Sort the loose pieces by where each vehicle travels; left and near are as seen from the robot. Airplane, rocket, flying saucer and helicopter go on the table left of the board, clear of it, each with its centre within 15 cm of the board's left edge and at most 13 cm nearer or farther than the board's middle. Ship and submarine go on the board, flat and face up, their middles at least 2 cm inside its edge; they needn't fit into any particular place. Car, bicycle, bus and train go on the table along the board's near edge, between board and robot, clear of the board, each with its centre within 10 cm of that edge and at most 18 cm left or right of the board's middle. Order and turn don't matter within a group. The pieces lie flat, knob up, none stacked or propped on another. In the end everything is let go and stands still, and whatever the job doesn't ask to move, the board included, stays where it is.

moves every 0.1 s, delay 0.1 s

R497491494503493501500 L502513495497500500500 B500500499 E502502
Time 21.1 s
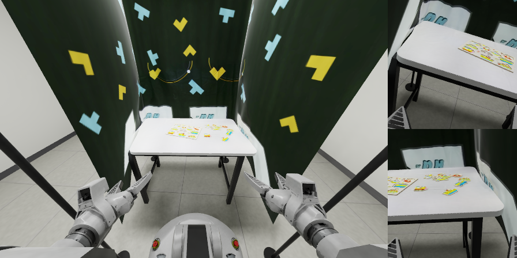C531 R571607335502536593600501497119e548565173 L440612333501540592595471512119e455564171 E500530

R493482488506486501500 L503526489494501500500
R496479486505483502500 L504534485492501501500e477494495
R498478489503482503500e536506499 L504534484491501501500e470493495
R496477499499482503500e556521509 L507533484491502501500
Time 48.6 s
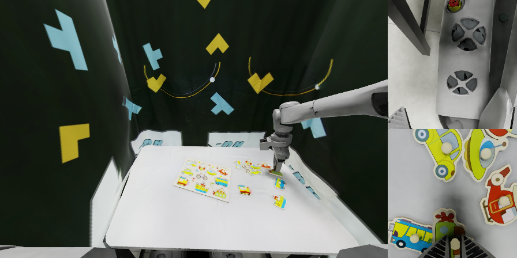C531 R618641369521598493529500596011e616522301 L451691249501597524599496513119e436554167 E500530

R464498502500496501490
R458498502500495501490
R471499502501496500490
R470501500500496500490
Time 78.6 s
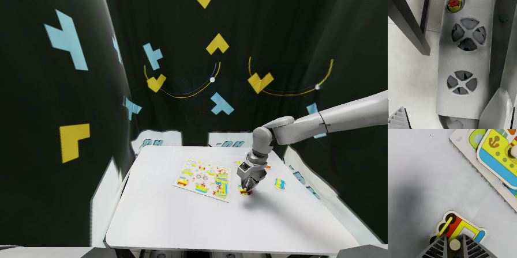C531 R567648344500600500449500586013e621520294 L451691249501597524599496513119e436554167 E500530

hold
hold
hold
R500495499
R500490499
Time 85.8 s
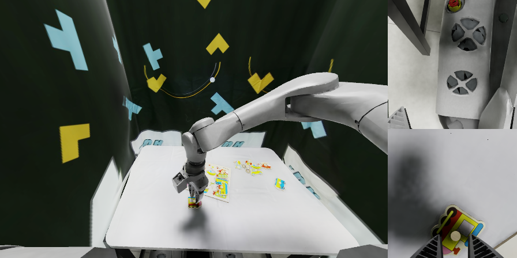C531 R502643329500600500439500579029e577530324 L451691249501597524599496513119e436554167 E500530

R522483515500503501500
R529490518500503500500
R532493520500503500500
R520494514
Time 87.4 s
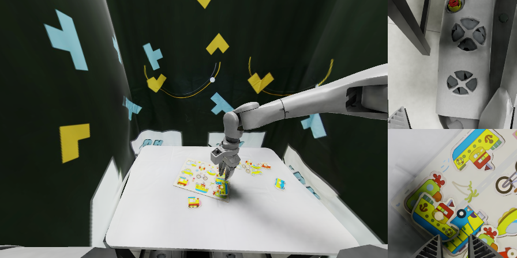C531 R541637354500600500451500587029e606523310 L451691249501597524599496513119e436554167 E500530

R521497514500503500500
R527498517500503500500
R532498521500504500500
R521498514
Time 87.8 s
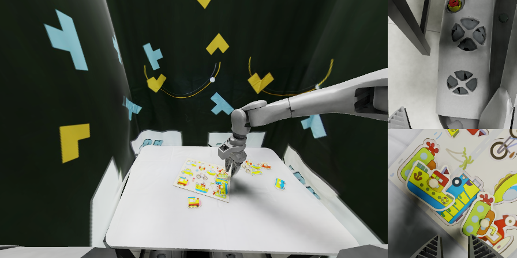C531 R550637361500600500454500589029e609523307 L451691249501597524599496513119e436554167 E500530

R522499514500502501500
R528499517500502501500
R533499520500503500500e504497496
R521499513e500494500
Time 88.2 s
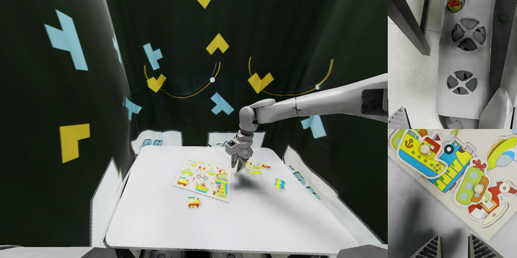C531 R561637367500600500457500590029e612524305 L451691249501597524599496513119e436554167 E500530

R518496516500502501500
R523497519500503501500
R530500518499504500500
R521501510
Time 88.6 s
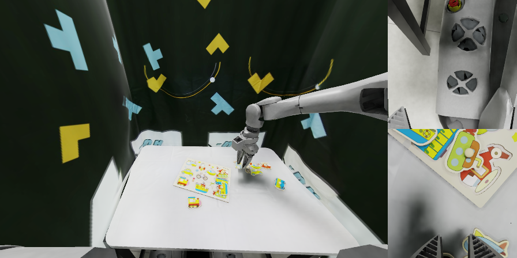C531 R571637375500600500461500592029e612524305 L451691249501597524599496513119e436554167 E500530

R516503509500501500500
R516504510500501500500
R516504510
R512503507500501501500e497498503
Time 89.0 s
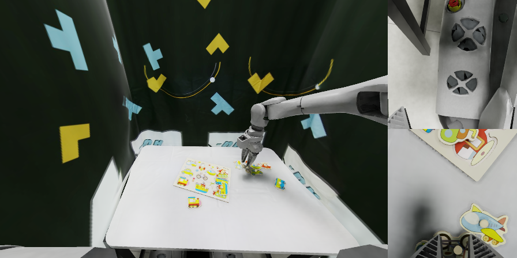C531 R578638379500600500463500593029e612525305 L451691249501597524599496513119e436554167 E500530

R508502506e497496503
R503498507
R500500505
R500504503
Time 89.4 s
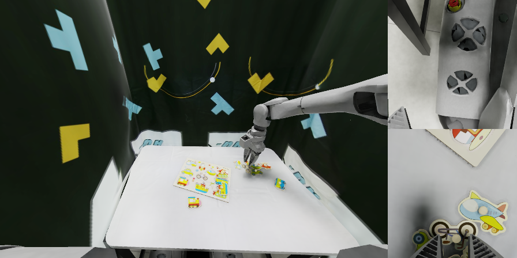C531 R582639381500600500464500593029e611525306 L451691249501597524599496513119e436554167 E500530

R500506501
R500505501
R500504501
R499504501e496497504
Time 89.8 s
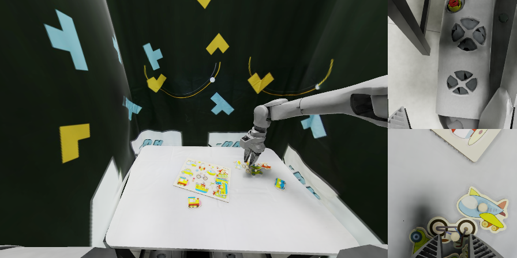C531 R583641382500600500464500593029e610526306 L451691249501597524599496513119e436554167 E500530

R499504501e496496504
R497498504
R497498503
R498498501
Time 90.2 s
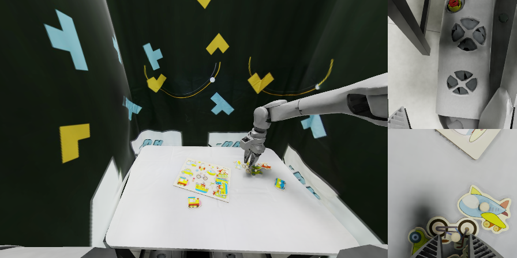C531 R584643382500600500464500593029e610525307 L451691249501597524599496513119e436554167 E500530

R498499501
R497499501
R497499500
R498499500
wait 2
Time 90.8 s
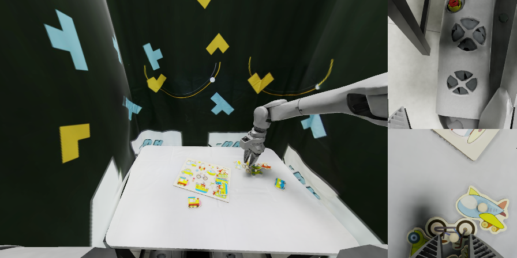C531 R583642382500600500464500593029e610525307 L451691249501597524599496513119e436554167 E500530

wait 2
R500505500
R501509500
R502510499
R501509499
R501507499
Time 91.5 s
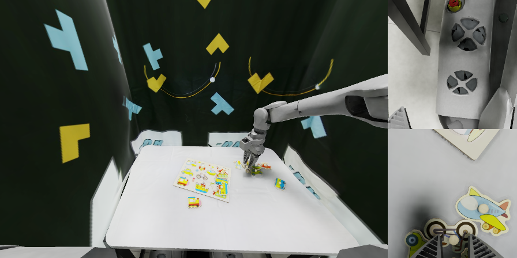C531 R583645382499600500464499593029e609526307 L451691249501597524599496513119e436554167 E500530

R501507499
R501507500
R501508500
R501507500
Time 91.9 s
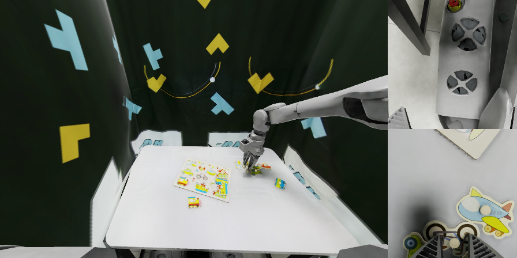C531 R583647382499600500464499593029e609527307 L451691249501597524599496513119e436554167 E500530

R501504500
R501502500
hold
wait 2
R501500501500500499478
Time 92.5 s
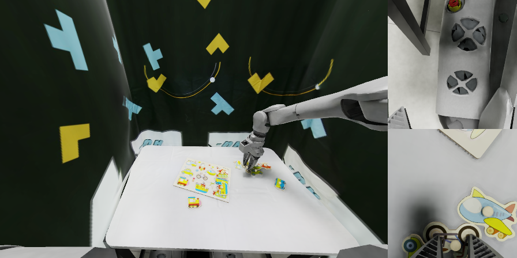C531 R583648382499600500464500593029e609528308 L451691249501597524599496513119e436554167 E500530

R500500501500500499478
R501500500500501500493
hold
hold
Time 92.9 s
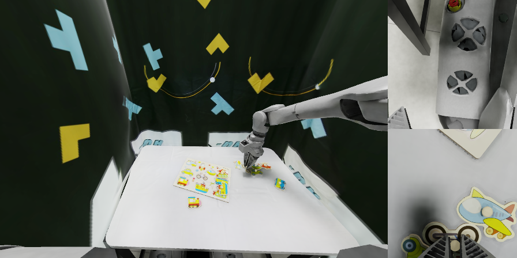C531 R583648382500600500464500593011e609528308 L451691249501597524599496513119e436554167 E500530

hold
R500495500
R500490500
R499481501
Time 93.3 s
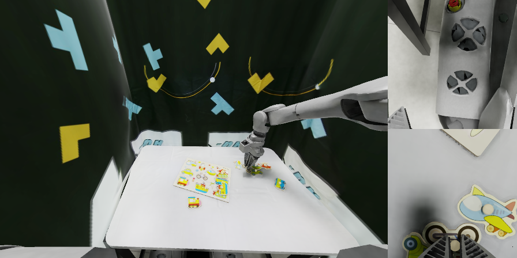C531 R584648382500600500464500593011e609528307 L451691249501597524599496513119e436554167 E500530

R499475501
R498482501
R498492500
R499498499
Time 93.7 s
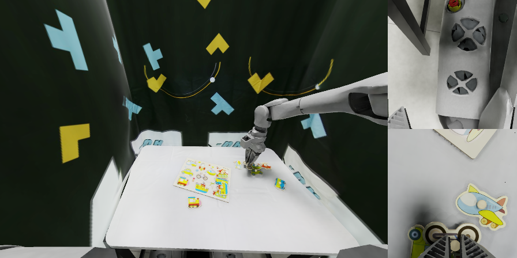C531 R584641382500600501464499593011e610525307 L451691249501597524599496513119e436554167 E500530

hold
hold
hold
hold
hold
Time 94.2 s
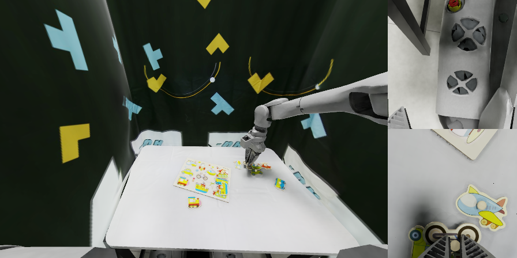C531 R584641382500600500465500594011e610524307 L451691249501597524599496513119e436554167 E500530

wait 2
R486500493499499500490
R472500487499498500490
R465500484
R477500491
R477500491501498499490
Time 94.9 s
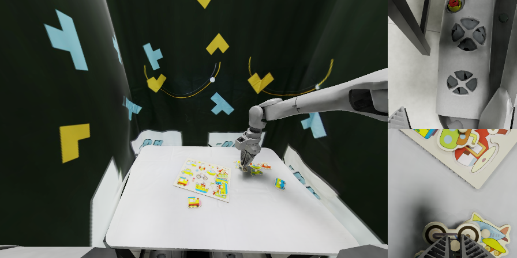C531 R574641377499600499463501593011e609522307 L451691249501597524599496513119e436554167 E500530

R471500488
R465500485
R476499492501499500490
R475498493501498500490
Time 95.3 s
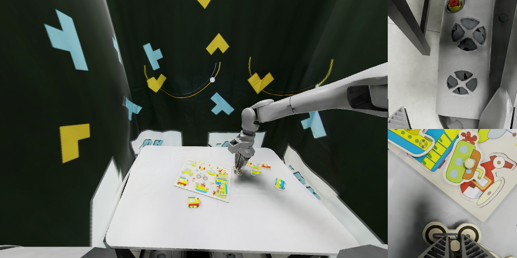C531 R564641372500600499462501592011e608520309 L451691249501597524599496513119e436554167 E500530

R469498490501498500490
R463499487
R475499492501498500490
R475499491
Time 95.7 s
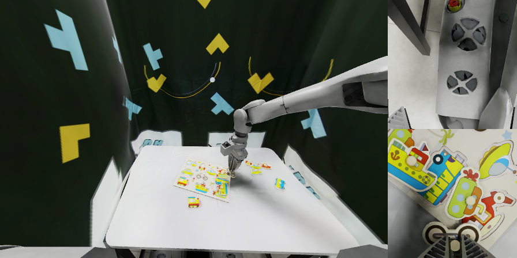C531 R553641367500600499460501592011e605519311 L451691249501597524599496513119e436554167 E500530

R469499489501498500490
R464500486e488506509
R475501489e492508506
R478503487499498500490
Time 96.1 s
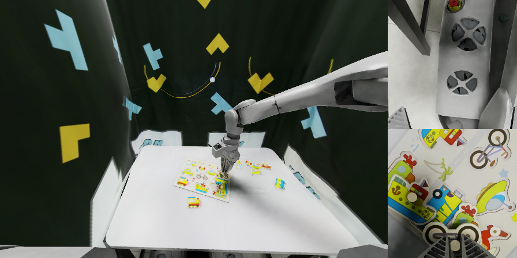C531 R542640363500600500458500591011e601519314 L451691249501597524599496513119e436554167 E500530

R472502486
R465501483500497500490
R475501489
R475501489
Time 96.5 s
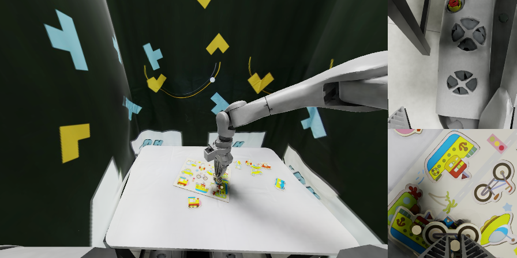C531 R532640357500600499456500590011e596520317 L451691249501597524599496513119e436554167 E500530

R469501487500499500490
R464502484500498500490
R476502489
R476501488501498499490e485510507
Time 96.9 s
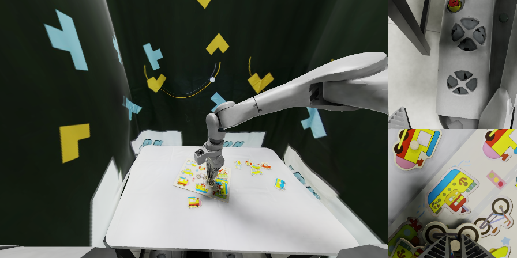C531 R521640353500600499455500589011e589522320 L451691249501597524599496513119e436554167 E500530

R469500486501498500490e480512508
R466503482500497500490
R477503487
R475501489
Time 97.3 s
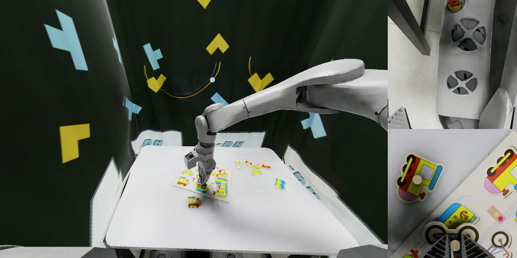C531 R510640347500600500452500588011e581525323 L451691249501597524599496513119e436554167 E500530

R469500487500499500490
R464501485500498500490
R476502490
R476502489501498500490
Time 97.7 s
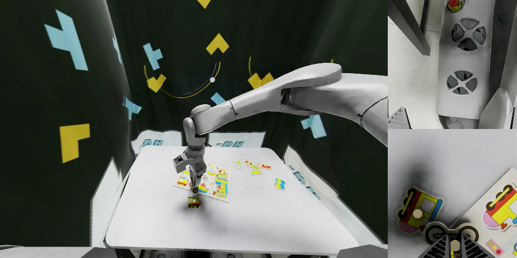C531 R499640342500600499451501587011e572527324 L451691249501597524599496513119e436554167 E500530

R469501487
R466502485500498500490
R475502489
R481505491e483512499
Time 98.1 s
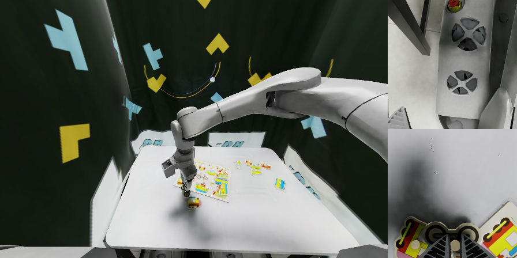C531 R489640338500600500449500586011e563529325 L451691249501597524599496513119e436554167 E500530

R484508492e486513499
R486509493
R488506496
R492506498
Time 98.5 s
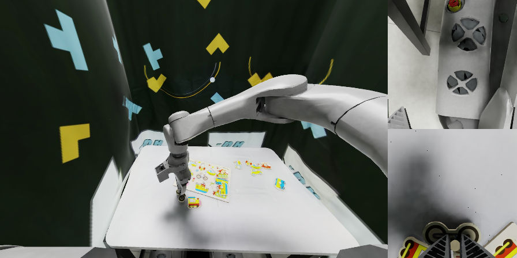C531 R484643335500600499449501586011e558533325 L451691249501597524599496513119e436554167 E500530

R495507500
R496507500
R497505501
R498505502
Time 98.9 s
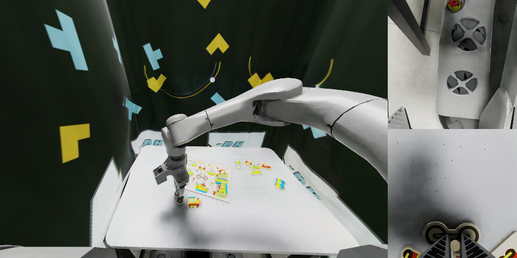C531 R482645334500600499449501586011e556535325 L451691249501597524599496513119e436554167 E500530

R499506503
R500508503
R500507502
R499505502e498497500
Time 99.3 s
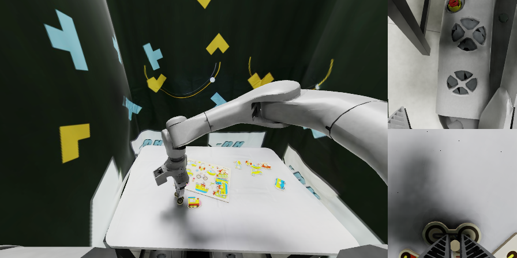C531 R482647334500600499450501586011e556536324 L451691249501597524599496513119e436554167 E500530

R498503502e498496500
R497500502
R498500501
R498500501
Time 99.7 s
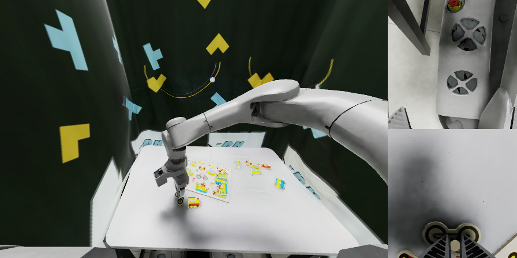C531 R482648334500600499449501586011e556535324 L451691249501597524599496513119e436554167 E500530

R498500501
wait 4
R500500500500499500520
R500500500500499500520
R501500500500499500518
hold
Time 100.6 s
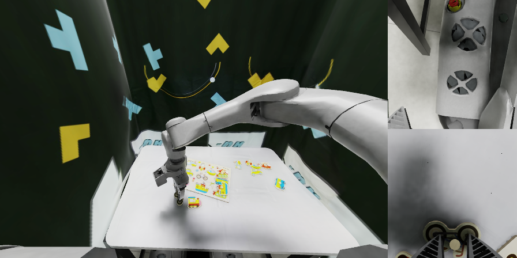C531 R481648334500600500449500586028e556535324 L451691249501597524599496513119e436554167 E500530

hold
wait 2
R503489501
R505477502
R510474505500502500500
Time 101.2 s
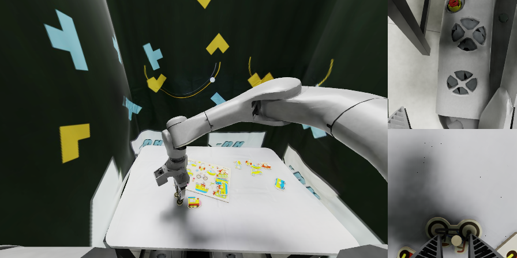C531 R483645334500600500448501585030e557533325 L451691249501597524599496513119e436554167 E500530

R516477507
R526484510
R532490512500502501500
R536494512500503500500
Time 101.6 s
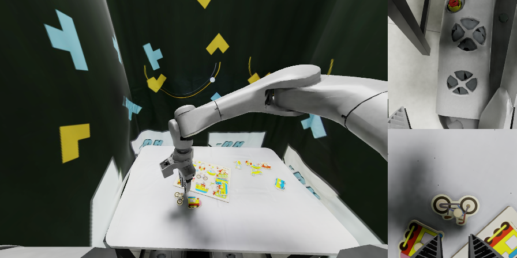C531 R490638337500600499449501586030e564527325 L451691249501597524599496513119e436554167 E500530

R523496510
R522497510
R529499511500501501500
R534499513
